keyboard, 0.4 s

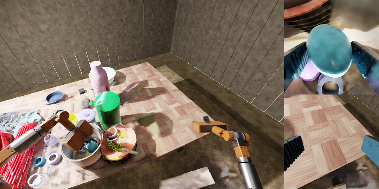R 397 755 539, 1 68 74, 100 -3 1, 88. L -311 798 395, 41 90 -13, -30 0 -95, 59. Base. Camera 885, 0 68 73, 100 0 0

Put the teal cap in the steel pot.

L> d7 f40 s2 x12
